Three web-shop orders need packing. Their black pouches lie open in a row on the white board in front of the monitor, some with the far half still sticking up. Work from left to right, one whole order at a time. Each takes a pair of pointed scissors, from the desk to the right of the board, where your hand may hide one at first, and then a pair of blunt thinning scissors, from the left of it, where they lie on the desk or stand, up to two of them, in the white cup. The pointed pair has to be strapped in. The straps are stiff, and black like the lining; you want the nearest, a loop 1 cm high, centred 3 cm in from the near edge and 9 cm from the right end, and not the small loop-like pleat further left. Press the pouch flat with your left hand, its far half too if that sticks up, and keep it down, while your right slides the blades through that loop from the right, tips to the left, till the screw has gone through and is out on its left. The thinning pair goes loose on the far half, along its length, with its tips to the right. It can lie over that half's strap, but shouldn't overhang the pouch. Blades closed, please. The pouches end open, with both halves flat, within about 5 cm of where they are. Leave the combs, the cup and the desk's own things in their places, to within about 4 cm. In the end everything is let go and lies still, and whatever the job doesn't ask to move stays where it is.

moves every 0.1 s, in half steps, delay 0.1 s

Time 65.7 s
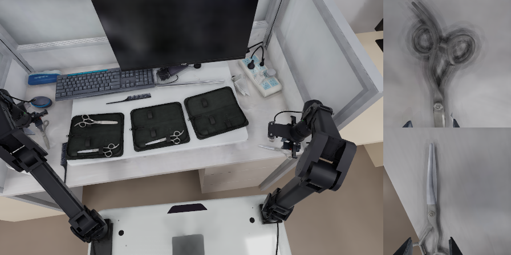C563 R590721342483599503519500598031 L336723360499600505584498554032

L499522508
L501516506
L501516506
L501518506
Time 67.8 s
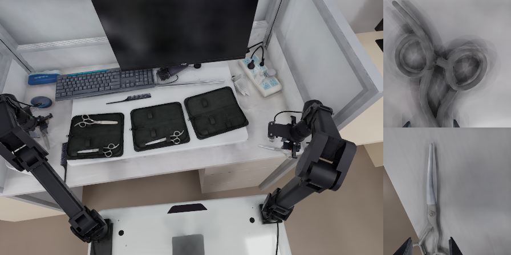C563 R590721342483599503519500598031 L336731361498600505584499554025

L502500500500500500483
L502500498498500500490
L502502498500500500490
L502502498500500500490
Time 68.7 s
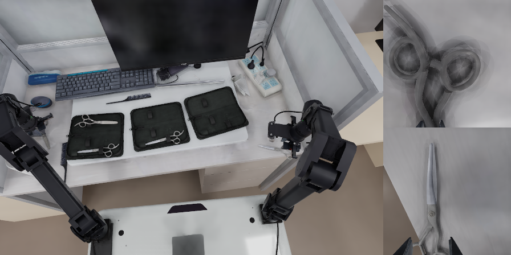C563 R590721342483599503519500598031 L336731361498600506584499554012

L500492498
L502466498
L502440500
L500422502
L500420500
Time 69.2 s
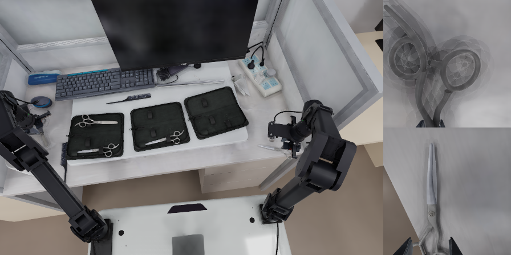C563 R590721342483599503519500598031 L336725361498600506584499554012

L503426494504500502490
L505428492508500505490
L498446498507500507490
L496464500505500507490
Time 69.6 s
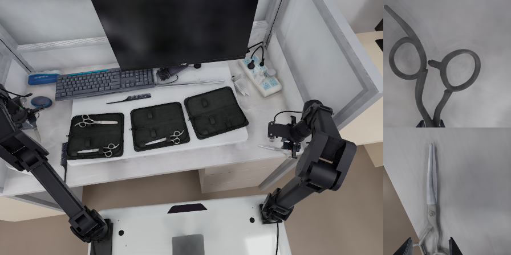C563 R590721342483599503519500598031 L336714361496600507584499554012

L496484498
L496486500
L496482504
L496480504
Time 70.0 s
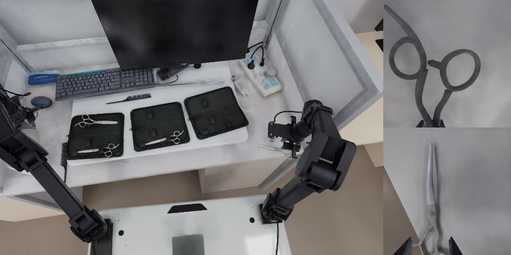C563 R590721342483599503519500598031 L336713361496600508584499554012

L496484504
L496490502
L498496500
hold
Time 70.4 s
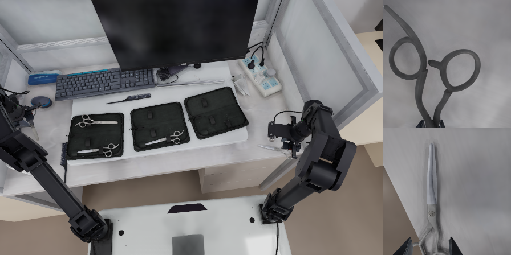C563 R590721342483599503519500598031 L336710362494599510584500554012

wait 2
L530500501498492498490
L560500505498484498490
L573494513502480500490
L552494519504486500490
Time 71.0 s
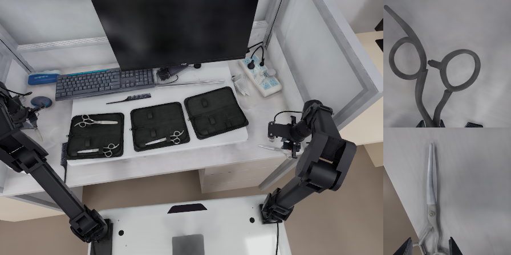C563 R590721342483599503519500598031 L342710360495600506580500559012

L549498517504484500490
L557502509500480500490
L569498510500478500490
L551496513502484500490
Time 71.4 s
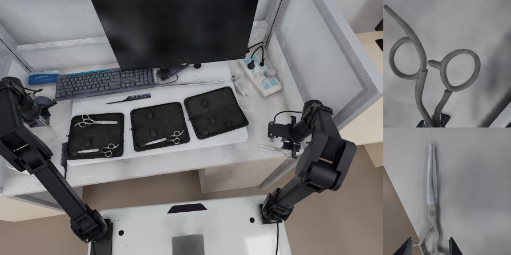C563 R590721342483599503519500598031 L354709362495600507574499567012

L549498511502482500490
L557500509500480500490
L570498508498478500490
L553500511500484500490
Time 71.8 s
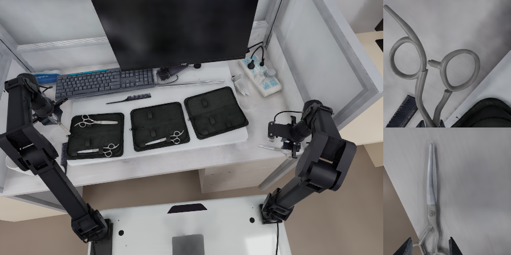C563 R590721342483599503519500598031 L366708364495600506567499574012

L549500509500482500490
L558500507500480500490
L570498506500478500490
L553500509500484500490
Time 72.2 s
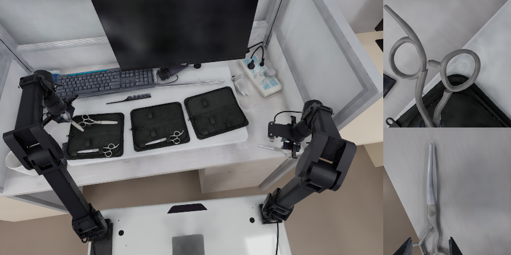C563 R590721342483599503519500598031 L377708365495600505559499581012

L549502509500482500490
L558502505498478500490
L570500506498476500490
L556500503498484500490
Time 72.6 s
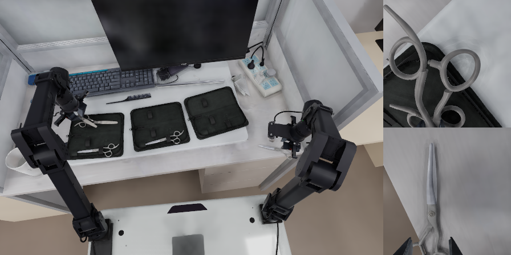C563 R590721342483599503519500598031 L389707367495600505549499587012

L550500501498484500490
L558500501498480500490
L570500504498476500490
L554502503498484500490
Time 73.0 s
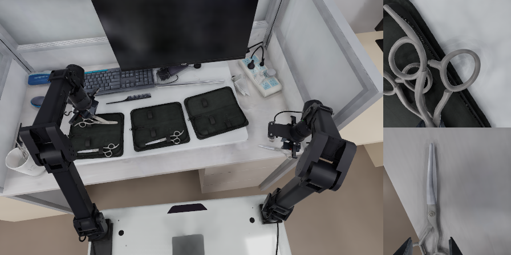C563 R590721342483599503519500598031 L401707368495600504540498592011

L550500503498484500490
L558500505498480500490
L570502506498476500490
L556508503496484500490
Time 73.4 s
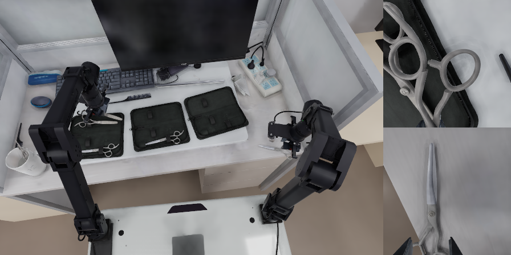C563 R590721342483599503519500598031 L413705370495600504530497595011

L550508501496482500490
L558506503496480500490
L568504506498476500490
L554506501496484500490
